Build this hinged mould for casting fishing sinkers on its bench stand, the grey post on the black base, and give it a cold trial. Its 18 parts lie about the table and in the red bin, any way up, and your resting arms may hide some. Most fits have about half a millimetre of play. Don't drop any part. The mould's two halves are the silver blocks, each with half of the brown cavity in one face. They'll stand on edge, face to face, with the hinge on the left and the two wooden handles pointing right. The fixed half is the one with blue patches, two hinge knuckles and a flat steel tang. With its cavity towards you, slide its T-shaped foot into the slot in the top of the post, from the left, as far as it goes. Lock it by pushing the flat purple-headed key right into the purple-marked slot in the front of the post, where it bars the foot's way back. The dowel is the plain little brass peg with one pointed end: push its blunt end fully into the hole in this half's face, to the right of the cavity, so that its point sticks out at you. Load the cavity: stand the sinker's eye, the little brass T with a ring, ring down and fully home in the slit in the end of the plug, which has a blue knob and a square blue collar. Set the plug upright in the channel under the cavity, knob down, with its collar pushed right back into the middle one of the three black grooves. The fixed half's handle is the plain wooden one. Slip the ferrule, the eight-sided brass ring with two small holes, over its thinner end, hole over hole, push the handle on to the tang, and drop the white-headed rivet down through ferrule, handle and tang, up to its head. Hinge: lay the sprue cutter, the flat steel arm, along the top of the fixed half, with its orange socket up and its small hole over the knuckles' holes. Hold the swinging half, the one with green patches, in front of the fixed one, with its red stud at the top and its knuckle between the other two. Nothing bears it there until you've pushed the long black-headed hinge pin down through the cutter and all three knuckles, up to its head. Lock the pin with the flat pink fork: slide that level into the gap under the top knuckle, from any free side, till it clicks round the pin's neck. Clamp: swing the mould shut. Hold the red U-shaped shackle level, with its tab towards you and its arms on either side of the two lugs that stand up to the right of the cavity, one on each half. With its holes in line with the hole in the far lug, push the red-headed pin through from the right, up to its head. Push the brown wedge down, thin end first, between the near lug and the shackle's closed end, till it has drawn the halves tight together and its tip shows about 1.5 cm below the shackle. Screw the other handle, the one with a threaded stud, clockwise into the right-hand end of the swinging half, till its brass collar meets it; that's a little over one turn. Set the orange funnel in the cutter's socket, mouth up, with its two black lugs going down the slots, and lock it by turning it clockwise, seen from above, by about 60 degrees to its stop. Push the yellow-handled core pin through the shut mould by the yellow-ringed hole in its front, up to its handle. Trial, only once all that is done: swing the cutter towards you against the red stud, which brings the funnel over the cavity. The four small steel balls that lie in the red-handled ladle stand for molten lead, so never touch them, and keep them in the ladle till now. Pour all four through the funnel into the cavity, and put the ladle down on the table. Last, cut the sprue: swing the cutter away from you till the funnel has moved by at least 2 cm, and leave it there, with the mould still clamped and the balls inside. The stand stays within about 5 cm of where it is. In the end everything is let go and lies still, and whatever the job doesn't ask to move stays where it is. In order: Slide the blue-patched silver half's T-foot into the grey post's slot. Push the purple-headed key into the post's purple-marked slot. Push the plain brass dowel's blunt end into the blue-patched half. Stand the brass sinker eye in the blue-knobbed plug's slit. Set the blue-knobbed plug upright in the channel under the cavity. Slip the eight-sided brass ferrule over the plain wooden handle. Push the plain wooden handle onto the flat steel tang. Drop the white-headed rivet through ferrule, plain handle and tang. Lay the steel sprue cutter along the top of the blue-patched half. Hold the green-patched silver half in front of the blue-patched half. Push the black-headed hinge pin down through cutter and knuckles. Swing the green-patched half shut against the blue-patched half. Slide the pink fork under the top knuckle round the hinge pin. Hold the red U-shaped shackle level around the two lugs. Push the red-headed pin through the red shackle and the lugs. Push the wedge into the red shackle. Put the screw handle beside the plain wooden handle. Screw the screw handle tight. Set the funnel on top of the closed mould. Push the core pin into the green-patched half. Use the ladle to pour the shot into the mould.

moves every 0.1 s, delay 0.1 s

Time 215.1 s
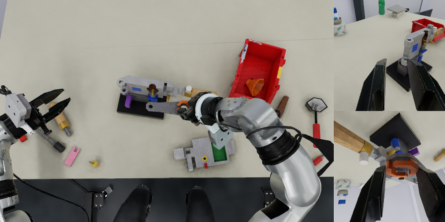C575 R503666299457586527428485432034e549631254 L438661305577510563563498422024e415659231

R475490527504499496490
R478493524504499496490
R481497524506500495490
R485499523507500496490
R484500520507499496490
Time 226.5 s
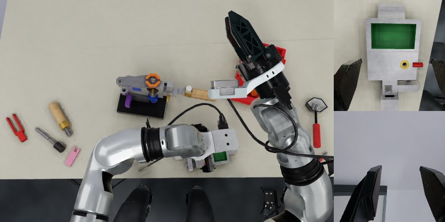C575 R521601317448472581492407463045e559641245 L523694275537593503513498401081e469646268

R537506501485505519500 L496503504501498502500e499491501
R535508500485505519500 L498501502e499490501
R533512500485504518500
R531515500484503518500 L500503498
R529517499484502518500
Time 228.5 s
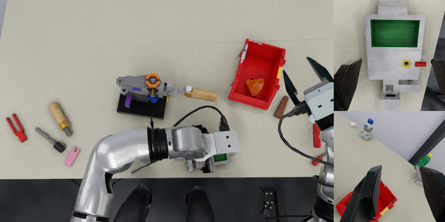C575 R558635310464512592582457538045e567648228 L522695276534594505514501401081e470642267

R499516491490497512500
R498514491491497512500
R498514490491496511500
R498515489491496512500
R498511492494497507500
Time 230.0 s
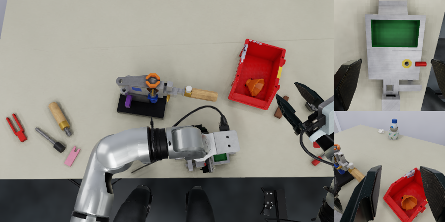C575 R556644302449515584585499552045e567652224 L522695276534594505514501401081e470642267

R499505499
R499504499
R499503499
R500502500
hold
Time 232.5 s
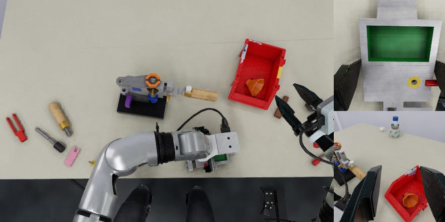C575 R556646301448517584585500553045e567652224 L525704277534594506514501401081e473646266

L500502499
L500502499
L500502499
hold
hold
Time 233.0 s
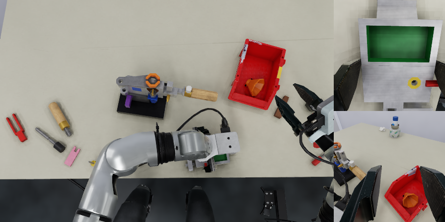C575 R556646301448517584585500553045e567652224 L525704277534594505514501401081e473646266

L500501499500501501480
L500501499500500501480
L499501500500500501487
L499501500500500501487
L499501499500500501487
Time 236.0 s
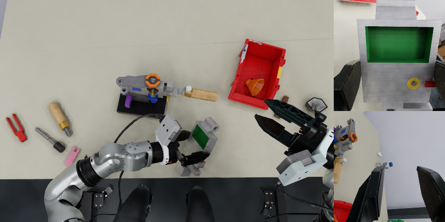C575 R533622285421514560511407536038e568651224 L516684280592532525540439431076e436673249

R478514490510488484500 L489469510500485477490
R480514491509489485500 L490470508500487478490
R483514493507490486500 L491472507501489480490
R486513495505492489500 L493474506502491482490
R491509497502495494500 L497477503503495487490
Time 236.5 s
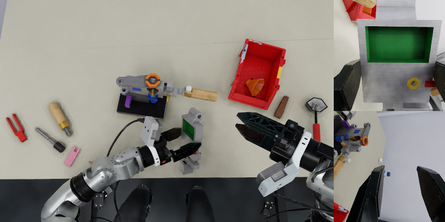C575 R524626281417525550483404521038e567651227 L511680284590513542537426444076e433678239

R493508498502496495500e501496497 L497479503503496489490
R494508498502496496500e502495497 L497481502502496489490
R493508498502496496500 L496482501501496488490e505508490
R493507498502496497500 L497481501502496489490
R494507499502496496500 L496481501503496489490
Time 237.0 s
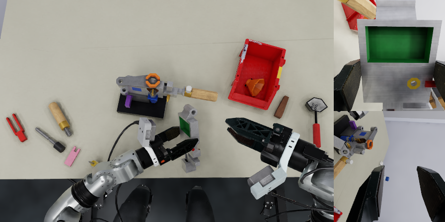C575 R521629280417531546473405515038e567650227 L510677285587505549533420449076e434681235

R493506499502496495500 L497482501503496490490
R496505500501497497500 L498483500503497491490
R498504500 L499483500503499493490
R500503500 L499485498503500495490
L500486498503500495490
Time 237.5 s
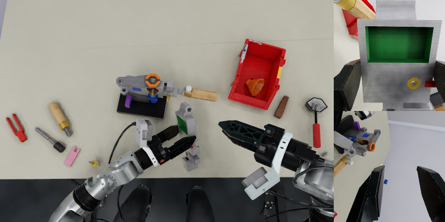C575 R519630279417534543467406510038e567649228 L509676286585500553531418451076e435682233

R501502501 L501486498503501495490
R501502501 L500487498503500496490
L500489498502500496490
L500492499502500497490
L500497500
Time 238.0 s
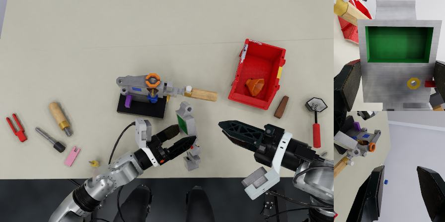C575 R519630279416534543467406511038e567649228 L509673286585496553528419449076e435682233

hold
hold
hold
R492505498503496495500 L494498503498495494490
R485511496507492489500 L488495505497491487490
R480515495510489484500 L482492508496487483490
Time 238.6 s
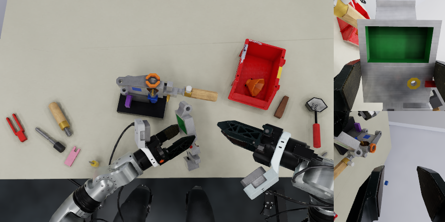C575 R518631279416535542466406511038e567649228 L508672286584494554526418450076e435683232

R479518495511488482500 L479490509498485483490
R479518496511488482500 L476492508498484484490
R480519497510488482500e496491513 L474494507498484485490
R481518497510488482500e495489513 L472496505498483486490
R482518498510489482500 L470497504499483486490
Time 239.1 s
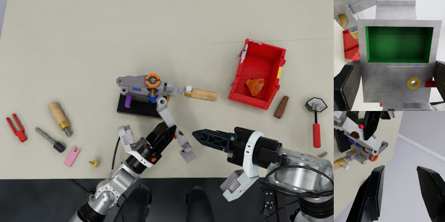C575 R508637277421551533442420486038e565647235 L497670290563479575513408463076e439686221

R482517498511489483500 L482497501500489492490
R483517498511489483500 L494497500501496497490
R486516499511490482500 L503497497
R488515500511491481500e493485511 L504499497
R490515500512492481500e494483509 L505498497
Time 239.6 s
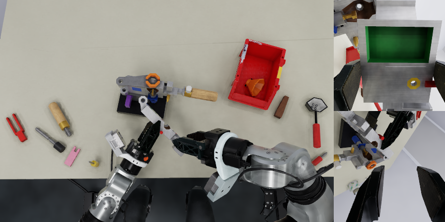C575 R500643276431566530428441463038e561644242 L490670292550475583509406466076e442687216

R492516501512492481500 L505499497
R493515501511491482500 L505499497
R495513502512492482500 L504500498
R497512503512493482500e493484506 L503500498
R498511504513493481500e493481504
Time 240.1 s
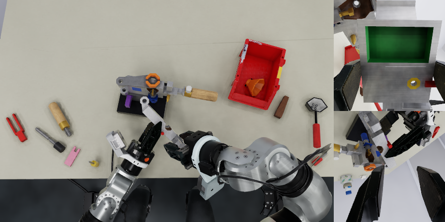C575 R497649276445577533422467447038e558639247 L491669292551475582508406466076e442687216

R501511506513494481500
R501513506512494481500
R503512508513494481500
R504510508514494482500e493485502
R504512507511496487500e498489498
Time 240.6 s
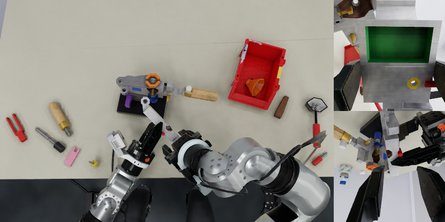C575 R497654278466583543424503435038e554633250 L491669291552475582508406466076e442687216

R503514505507498492500
R501515503503499496500
R500510503503500498500
R499507502503500499500
R499506502503499499500
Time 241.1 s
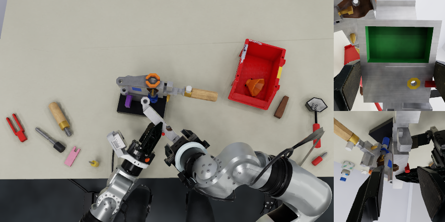C575 R498660279474583549427516433038e554632250 L491669291551475582508406466076e442687216

R499506502503499499500e501498499
R498505502503499499500e500498499
R499503503
R498500502
R498499502
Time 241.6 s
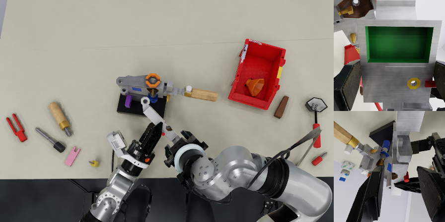C575 R499663279475583550428519433038e554632249 L491669291551475582508406466076e442687216

R498499501
R499498502
R499498502
R499498502
R499498501
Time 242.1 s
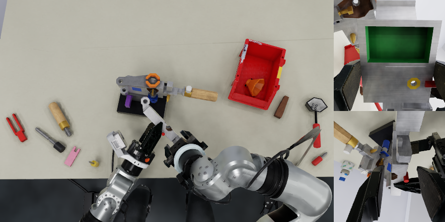C575 R498663279475583550428519433038e554633250 L491669291551475582508406466076e442687216

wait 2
R498506504
R496512508
R496515510
R497512509
R498509507
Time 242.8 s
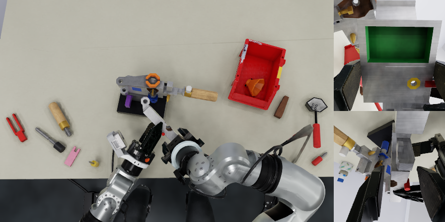C575 R497667281474582550428519433038e553636251 L491669291551475582508406466076e442687216

R499508506
R499508505
R499509505
R499508504
R499507504
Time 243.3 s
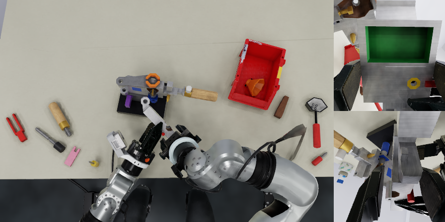C575 R496670284474582551428519433038e552639253 L491669291551475582508406466076e442687216

R500505502
R500503501
R501502500
R501502499
R501502499
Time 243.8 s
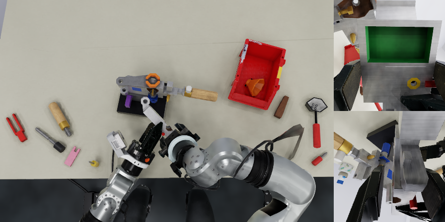C575 R496671285474582551428519433038e551640253 L491669291551475582508406466076e442687216

R501502499
hold
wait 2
R500500500499500500471
R500500500499500500471
R500500500499500500483
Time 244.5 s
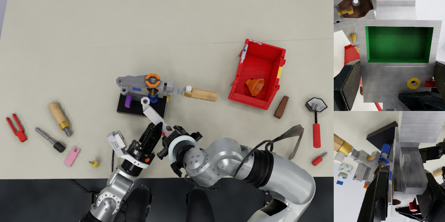C575 R496672285474582550428519433023e552640253 L491669291551475582508406466076e442687216

R501499501500501500489
R500499500500501500489
R500499500500500500489
hold
hold
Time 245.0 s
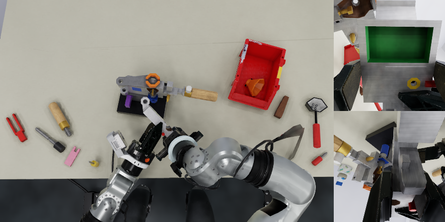C575 R496672284474583550428518433020e552640253 L491669291551474582508406466076e442687216

hold
hold
L500500501500500500514
L500500501500500500507
L500500501500500500505
L499502500
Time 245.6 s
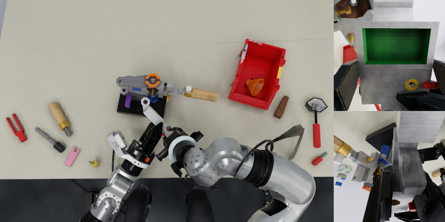C575 R496672284475583550429519433020e552640253 L492669291552474582508407465081e442687216

L499502500
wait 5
L496503494
L491505488
L485506478503500503500
L481506472505500506500
L484501475510501512500
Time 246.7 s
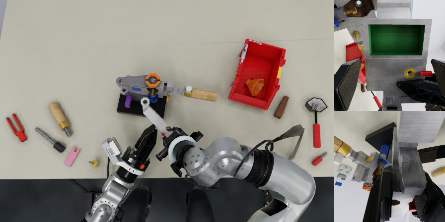C575 R496672284474583549428518433020e552640253 L487671286551474582509407464082e439685211

L488495481514501516500
L493492486515502518500
L495493487515503518500
L498494488515504518500
L499495488514504518500
